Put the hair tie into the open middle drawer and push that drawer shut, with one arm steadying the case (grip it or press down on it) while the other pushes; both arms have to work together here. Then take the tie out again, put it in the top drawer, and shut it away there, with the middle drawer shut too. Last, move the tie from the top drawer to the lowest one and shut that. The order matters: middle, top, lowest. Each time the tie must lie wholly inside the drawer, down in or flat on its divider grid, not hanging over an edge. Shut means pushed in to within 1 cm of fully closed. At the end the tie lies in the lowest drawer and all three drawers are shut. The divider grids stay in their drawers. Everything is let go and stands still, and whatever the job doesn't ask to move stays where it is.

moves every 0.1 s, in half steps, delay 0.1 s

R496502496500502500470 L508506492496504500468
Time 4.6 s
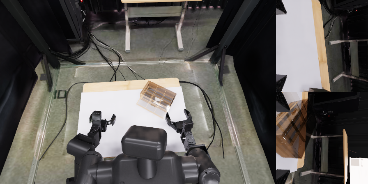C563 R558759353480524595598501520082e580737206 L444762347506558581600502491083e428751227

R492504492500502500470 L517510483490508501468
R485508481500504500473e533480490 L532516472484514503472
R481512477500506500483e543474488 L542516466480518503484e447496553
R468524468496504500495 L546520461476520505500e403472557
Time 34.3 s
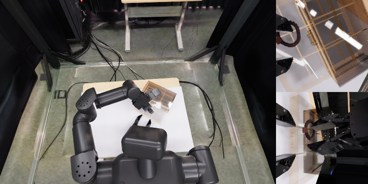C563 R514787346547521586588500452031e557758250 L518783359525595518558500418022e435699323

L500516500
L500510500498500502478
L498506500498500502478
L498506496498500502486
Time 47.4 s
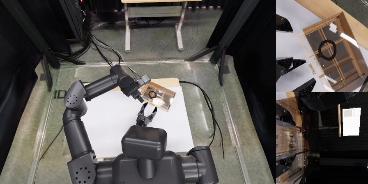C563 R524776366547512588588501453031e560758256 L501765372524596517558500419022e427681322

R513504515e513500521 Le498486500
R513504515e515500523
R511504511
R510504509
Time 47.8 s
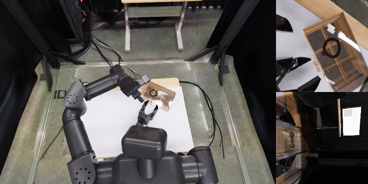C563 R526776370547512587588501453031e562758259 L501765372524596517558500419022e427680322

R512504509
R512504509
R510504507
R508504502
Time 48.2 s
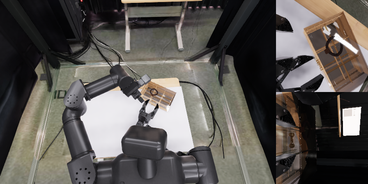C563 R527776372547513588588501453031e562758260 L501765372524596517558500419022e427680322

R506504498
R506504498
R506504498
R506504498
R504504498
R504504498
R506504498
R504504498
R504504498
R504504498
R504504498
R504504498
R497506484
R488508467
R477508451 L511500491
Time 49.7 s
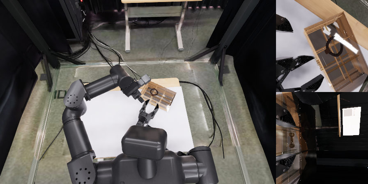C563 R527776370547512587588501453031e562758260 L501765372524596517558500419022e428679322

R471508444 L521500481
R471506442 L538500464
R471506444 L551500455
R480506461 L540500464
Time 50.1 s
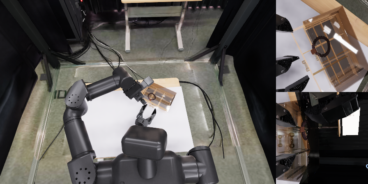C563 R522776361547512587588501452031e561758255 L506765367523596517558501419022e429680323

R484506469 L534506472
R484506471 L533510478
R484506471e483498473 L535514474
R487506475e485498475 L527512481
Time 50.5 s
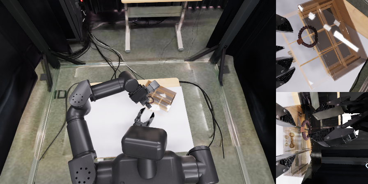C563 R519776355547512587588501452031e559758252 L514766362524596517558500419022e432681324

R489504479 L521510485
R493502488 L511506491
R493502488 L502504496
R491502485
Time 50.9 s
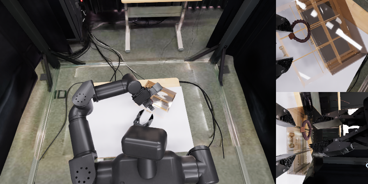C563 R517777352547512587588501452031e558758249 L518767359524596517558500418022e435682324

R491502483
R491500483
R491500483 Le496512500
R491500483 Le496510500
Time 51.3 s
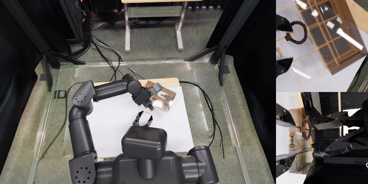C563 R516777350547513587588500452031e558758249 L518767359524596517558500418022e435682324

R495500490
R496500494
R498498496
R498498496
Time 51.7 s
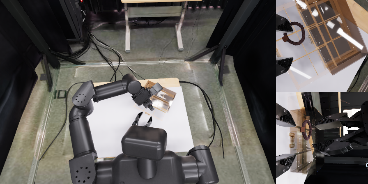C563 R515777348547513587588500452031e558758248 L518767359524596517558500419022e435683324

hold
hold
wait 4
L502514502
L504526504
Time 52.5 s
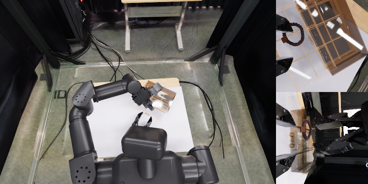C563 R515777348547513587588500452031e558758248 L518768359524596517558500419022e435684324

L508528502
L506524500
L506518502
L504516500
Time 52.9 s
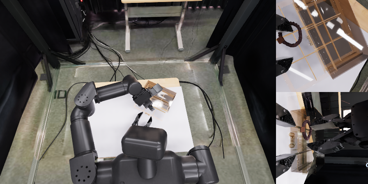C563 R515777348547513587588500452031e558758248 L518773360524596517558500419022e436687324

L504516500
L504516500
L504516500
L504510500
